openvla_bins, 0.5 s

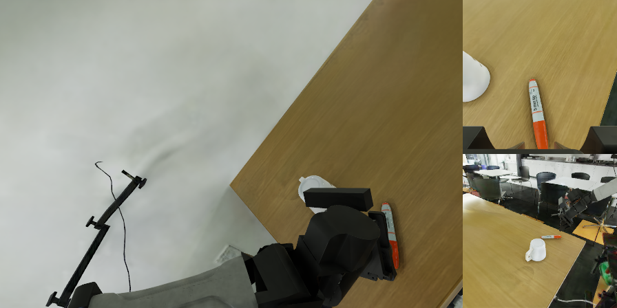R 266 174 399, 76 -18 63, 62 -12 -78, 37. Camera 547, -71 -54 -46

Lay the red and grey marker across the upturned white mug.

159 123 150 108 114 115 129
